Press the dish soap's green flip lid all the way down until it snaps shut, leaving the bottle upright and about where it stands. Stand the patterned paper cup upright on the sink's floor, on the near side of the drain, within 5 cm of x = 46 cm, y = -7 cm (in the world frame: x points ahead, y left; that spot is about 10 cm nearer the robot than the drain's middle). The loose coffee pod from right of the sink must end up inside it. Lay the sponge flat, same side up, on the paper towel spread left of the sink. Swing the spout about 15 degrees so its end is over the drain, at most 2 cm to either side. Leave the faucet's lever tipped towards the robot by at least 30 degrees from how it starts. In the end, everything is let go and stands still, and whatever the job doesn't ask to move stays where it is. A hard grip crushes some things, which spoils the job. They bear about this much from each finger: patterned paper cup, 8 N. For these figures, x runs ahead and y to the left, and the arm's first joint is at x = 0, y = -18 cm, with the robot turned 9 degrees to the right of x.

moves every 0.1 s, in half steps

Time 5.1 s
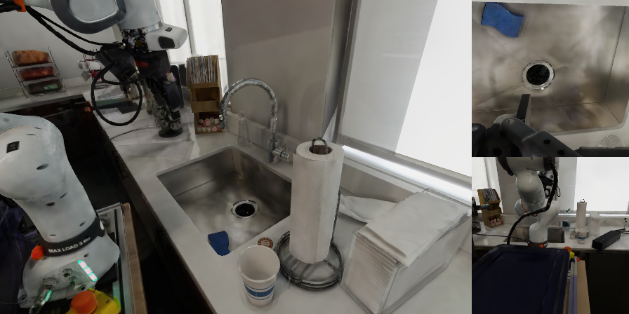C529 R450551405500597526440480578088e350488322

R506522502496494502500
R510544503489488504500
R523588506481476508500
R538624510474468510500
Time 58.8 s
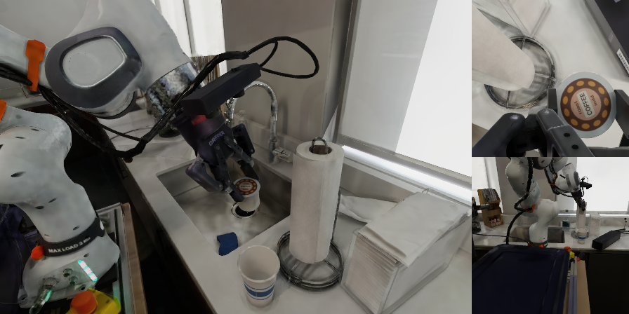C529 R500568334549585482443516419049e359480329

R512676482474504513490
R516668487472498519490
R512634494481496518490
R512602497490498513490
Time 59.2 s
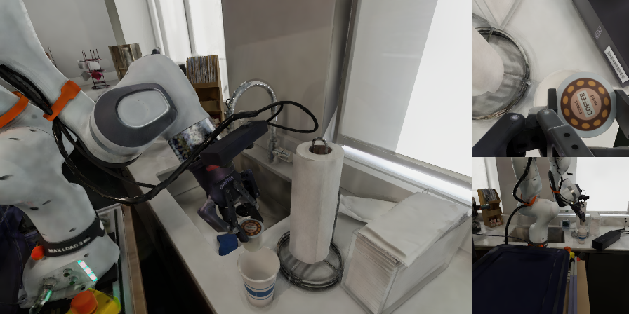C529 R501590332544585472443503418049e380469340

R512562497497500508490
R508532499
R506514499
R502506501
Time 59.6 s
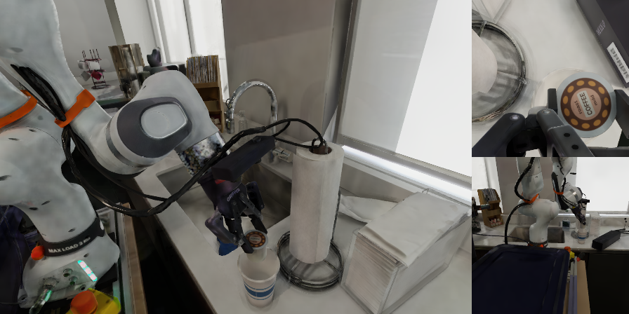C529 R502595331543586470442500418049e389468343

R499504502
R496504502
R495504503
R495504503
R495504503
R496504502
R496504502
R496502502
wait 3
R503516502
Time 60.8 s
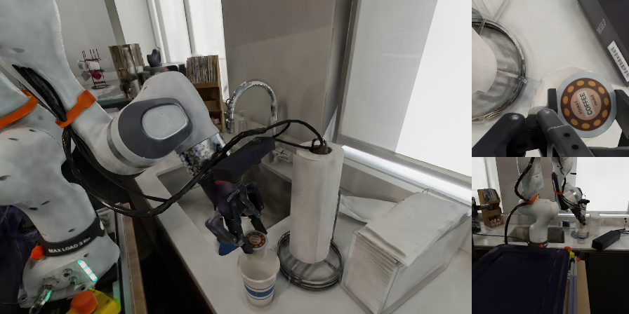C529 R502596332542586471442500418049e391468343

R508530503
R508546503
R508554499
R514550496
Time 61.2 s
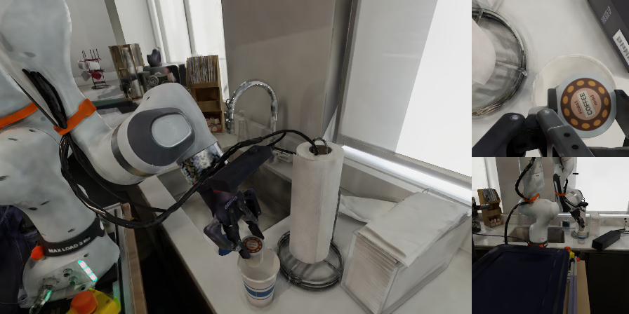C529 R500602333542586471442501418049e396468344

R519542492
R522536492
R522530492
R521520493
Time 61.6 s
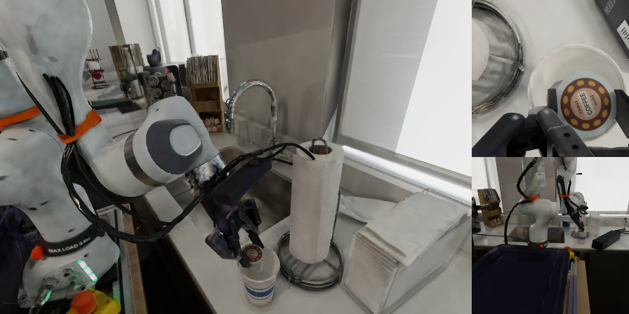C529 R500607333541586471442501419049e403468346

R521510493
R522500495
R522496495
R519494495
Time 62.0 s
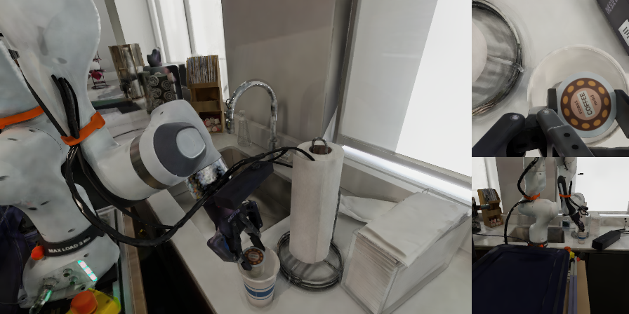C529 R501609332541586471442501419049e406468346

R515496497
R511498499
R506500499
hold
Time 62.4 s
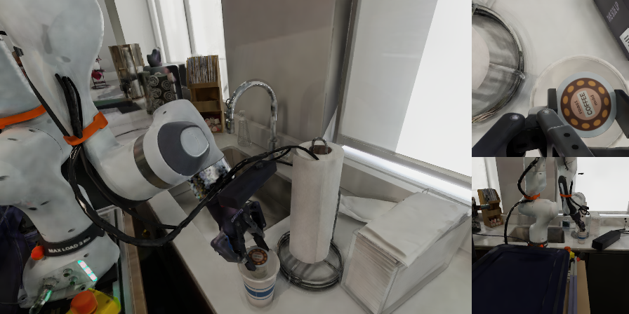C529 R503608332542586471442500418049e407468347

hold
hold
hold
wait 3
R498498499498500499540
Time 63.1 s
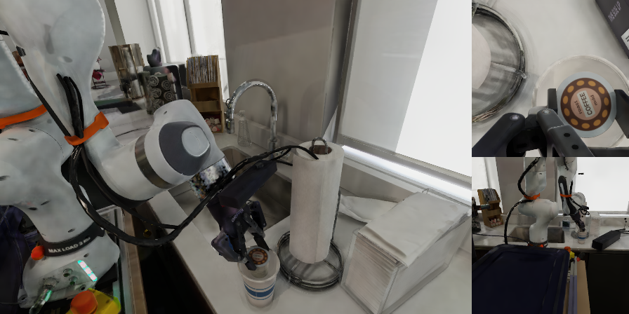C529 R503608332542586471443500418049e408468347

R498498499498500499540
R498498499500500500540
R498498499500500500531
R498498499499500502522
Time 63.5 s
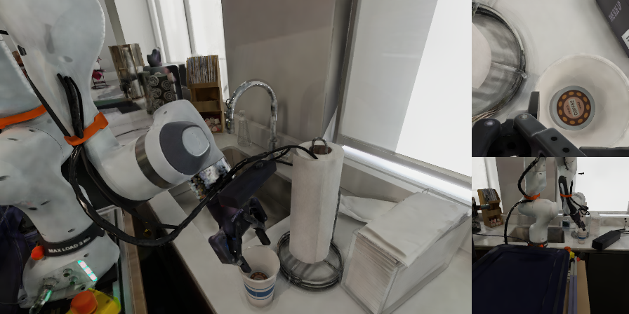C529 R503608332543586471443500418079e408468347

R498498499499500502514
R498498499499500502505
hold
hold
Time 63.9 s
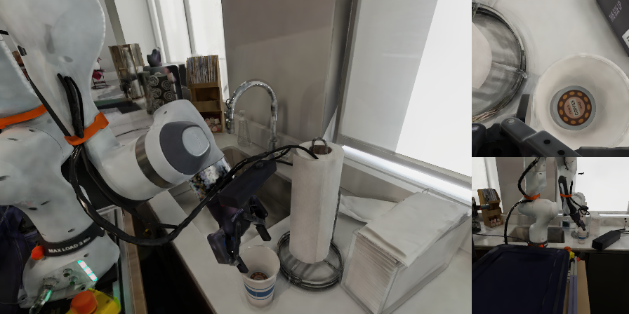C529 R503608332542586471443501418088e408468347

hold
hold
R497498498
hold
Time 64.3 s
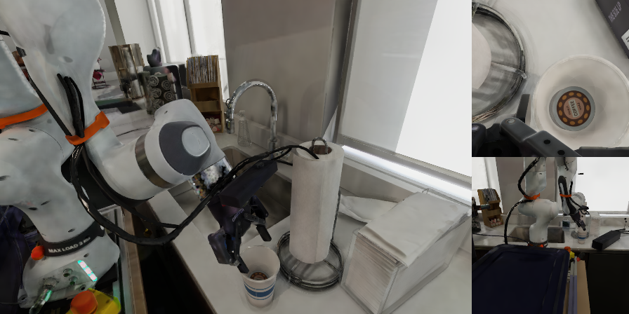C529 R503608332542586471443500418088e407468347

hold
R497480500
R496460502
R491448505490510490500
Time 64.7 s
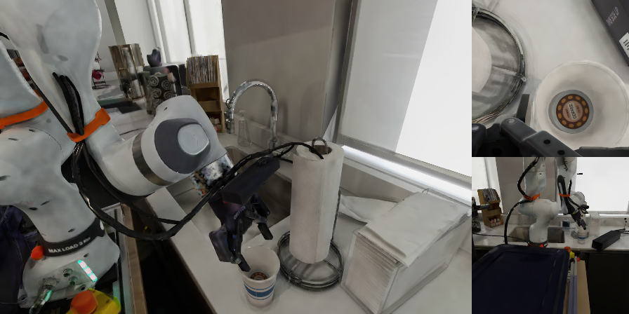C529 R504605332542586469442499418088e405468347

R483442512478520480500
R458460543472530470500
R441478573472538462500
R441518573477534464500
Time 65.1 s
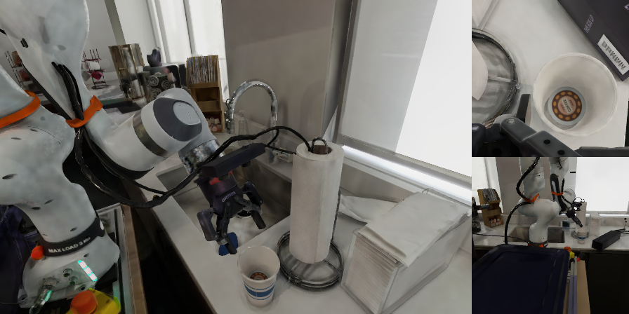C529 R498601337544576452430495428088e396467347

R450550560484528472500
R475558528491518480500
R501560506494510485500
R514544498497504488500
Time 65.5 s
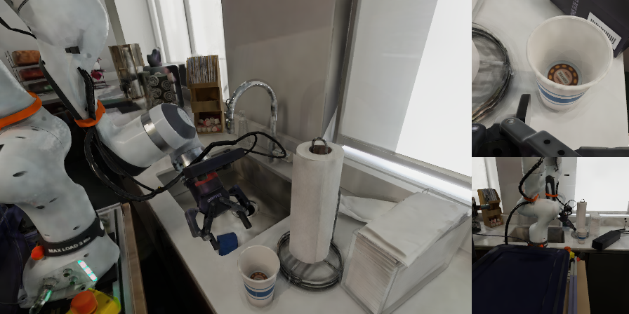C529 R491607342545569443424497435088e400467351

R521528499499502492500
R525516504501500493500
R525508507501500493500
R522506507501498493500
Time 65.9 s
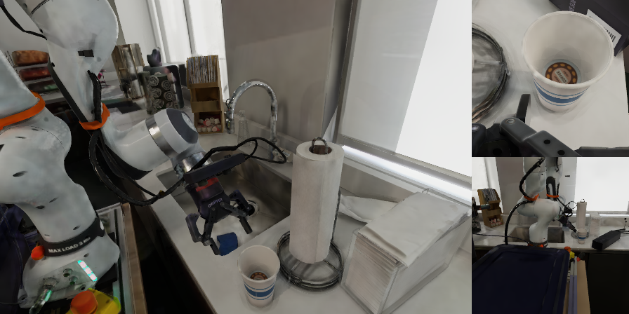C529 R492609341546568442423497436088e404468353

R519506508501498493500
R515508507501500493500
R510508503
R506506499
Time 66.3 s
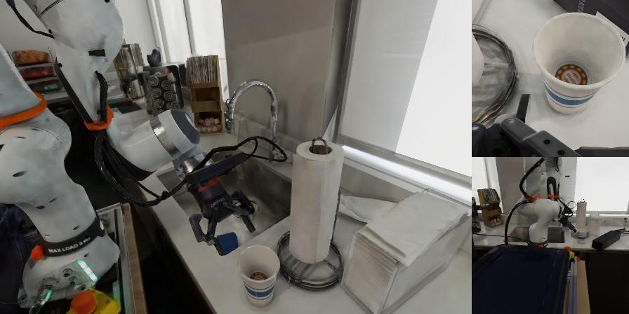C529 R494610343548566443424500436088e407468354

hold
hold
R498496496
R498496499
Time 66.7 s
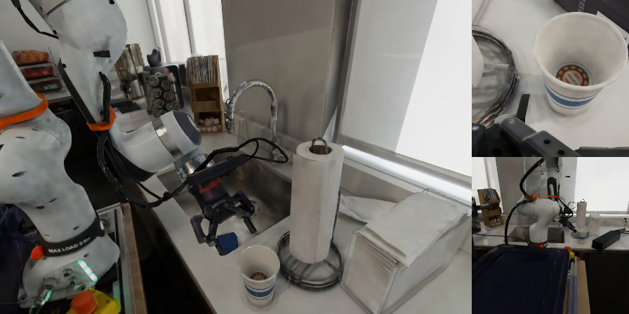C529 R494611342548566442423500436088e408468355

R497496500
R497496500
R497496500
R497496500
R497496500
R497496500
R497496500
R497498500
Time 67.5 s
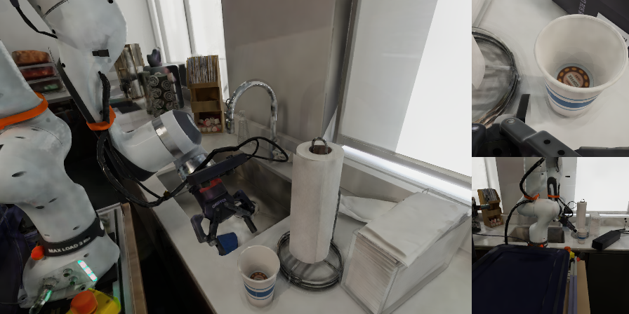C529 R495610342548566442423500436088e407468354

R496500499
R494502501
R494502501
R496500499
hold
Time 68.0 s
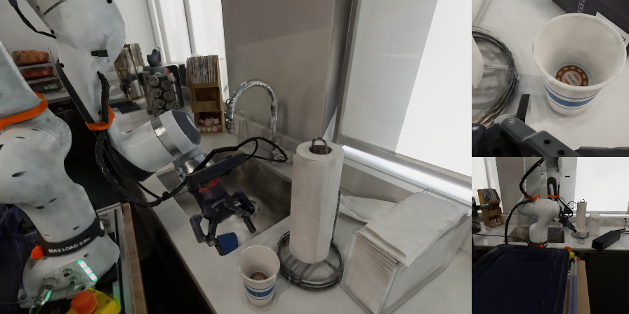C529 R494610342548566442423500436088e407468354

hold
hold
hold
hold
hold
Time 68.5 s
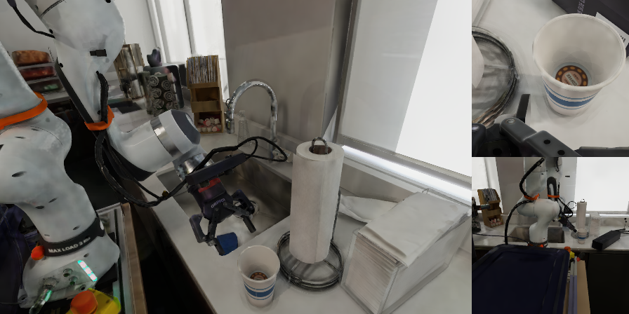C529 R494610342548566443423500436088e407468354

R509512489
R517524478500500503500
R527536470
R532546467
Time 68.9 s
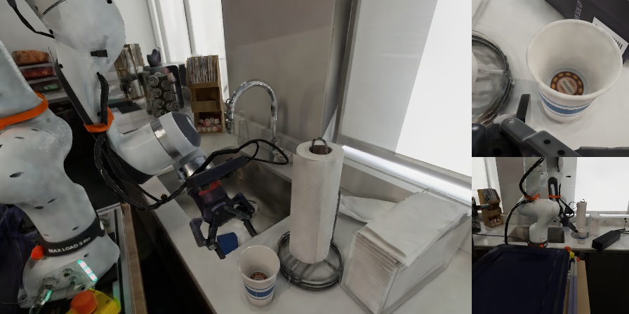C529 R495611339548566442424499435088e408468354

R534550473
R533550481506502499500
R532548485506502499500
R532544489506502499500
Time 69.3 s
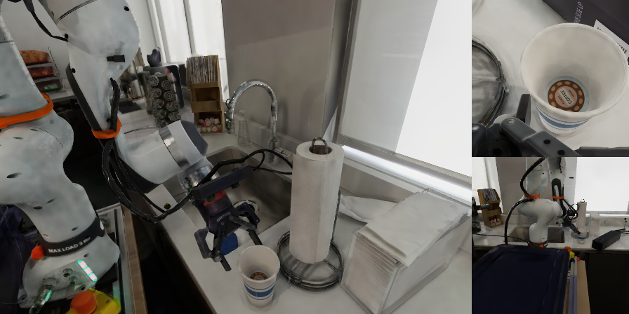C529 R497615335548566442424498435088e415470355

R530542488506502499500
R530542488506502499500
R528542487506504499500
R528540487506504499500
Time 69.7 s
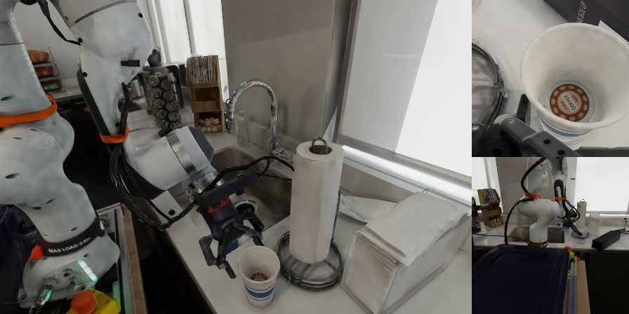C529 R499617333548566442424498435088e420471356

R525536492506502499500
R521530496506502499500
R516524500506502499500
R513520503506502499500
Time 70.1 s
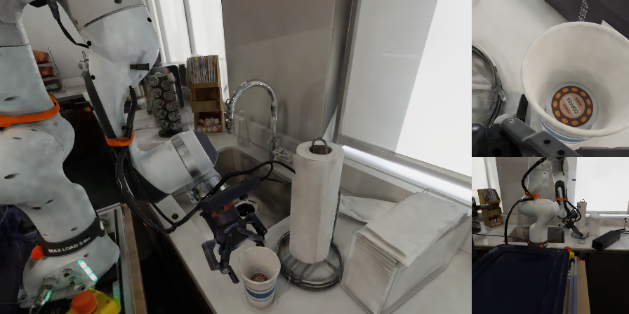C529 R501619332548566441424497435088e423472357

R513518503507502498500
R513518503507502498500
R512516502
R507514501
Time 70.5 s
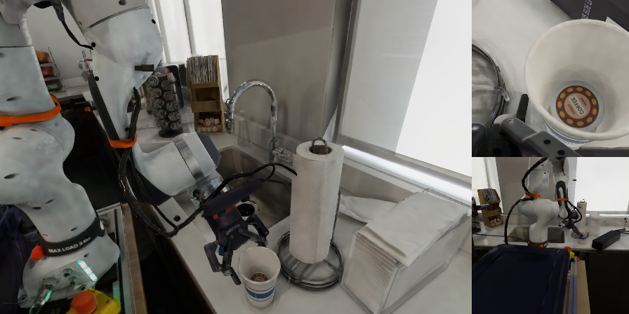C529 R502621332548567443423500436088e424473357

R504508501
R503504502
hold
R500496503
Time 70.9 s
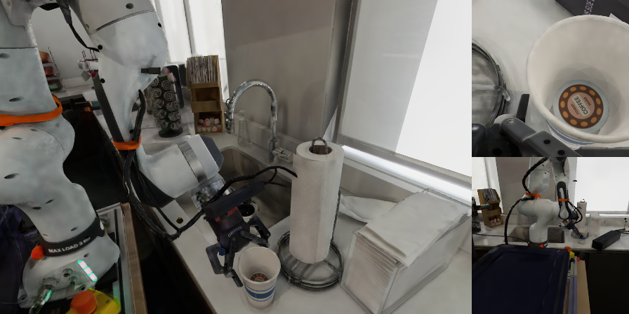C529 R502622332547567443423500436088e426474358

R498496503
R498496503
R498496503
R499496502
R497496500
R497496500
R497496500
R497496500500500500495
R497496498500500500495
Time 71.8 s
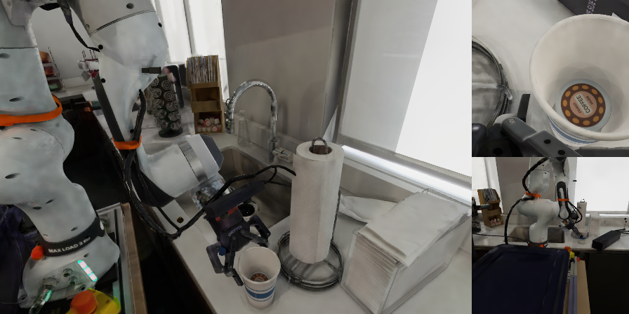C529 R503622332548567443423500436085e426474358

R497496498500500500495
R496496499
R496498499
R496498499
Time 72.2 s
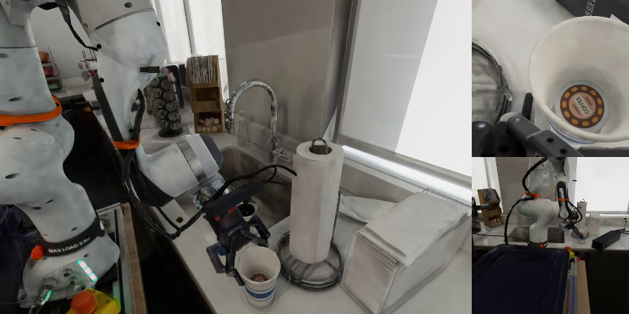C529 R503622332548567443423500436082e426473358

hold
hold
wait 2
R505494494
R509486489
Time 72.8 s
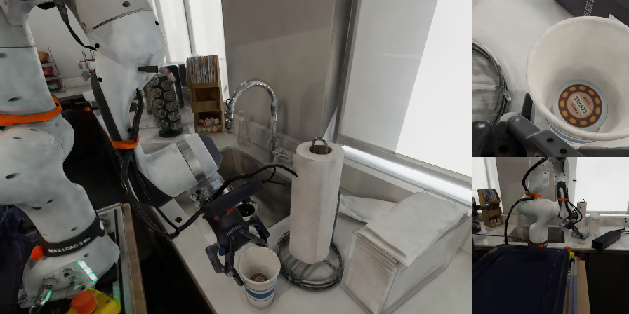C529 R502621332548567443423500436082e425473357

R513476487
R513470487
R509454492
R505440494
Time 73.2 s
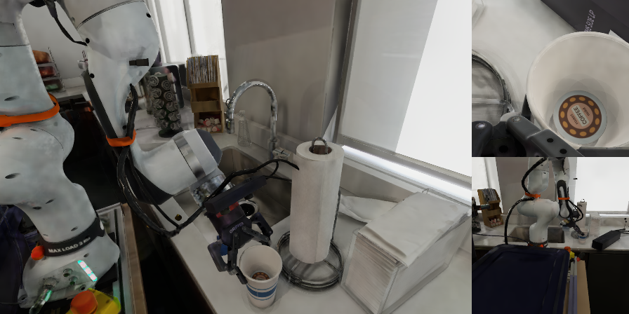C529 R504617330549566443424501435082e421472356

R498436496
R494436498
R490456497
R490474497
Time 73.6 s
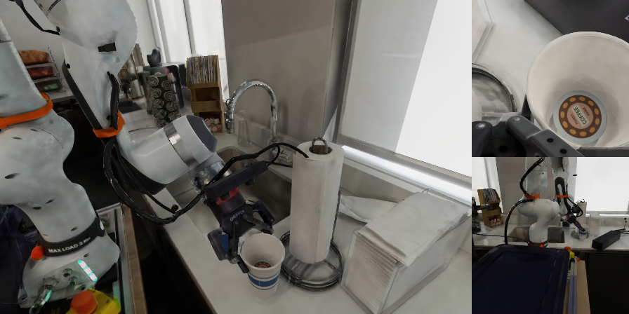C529 R505608331550566444424501435082e413469353

R488490496501504506500
R491500495501504506500
R494504495501504506500
R495504496
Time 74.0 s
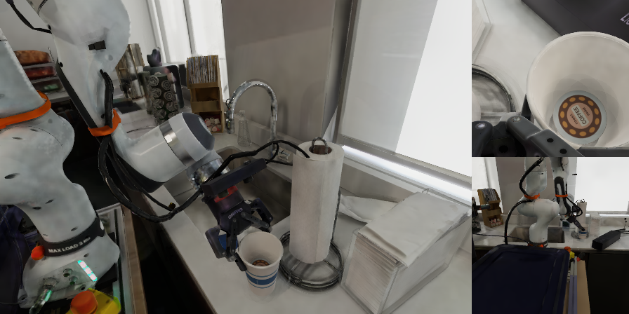C529 R504607330549566443424501435082e411469352

R498502496
R498502499
hold
hold
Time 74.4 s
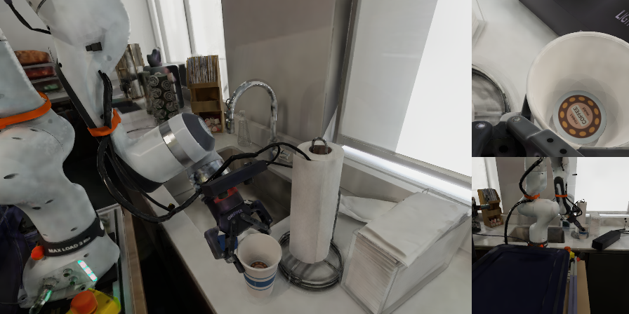C529 R503608330547567443423499436082e411469352

R503500502
R503500502
R504500501
R504500501
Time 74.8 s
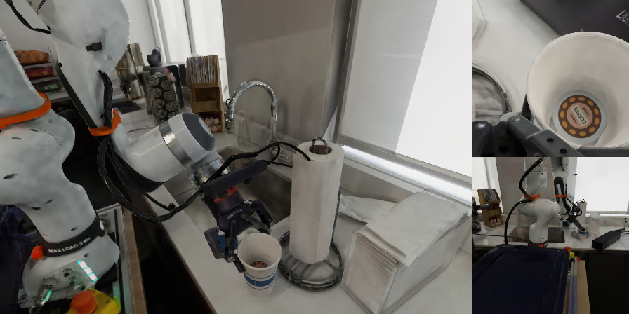C529 R504608330547567443423499436082e411469352

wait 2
R494496523
R484492546
R468486582
R452482608497496498500
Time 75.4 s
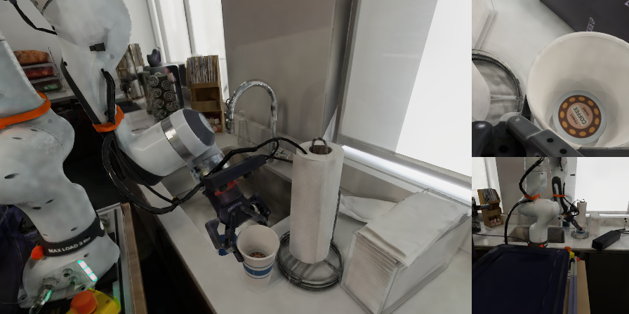C529 R503608338547569445423501436082e409468353

R438480619494494498500
R430482620494494498500
R428488616492494497500
R427492613492494497500
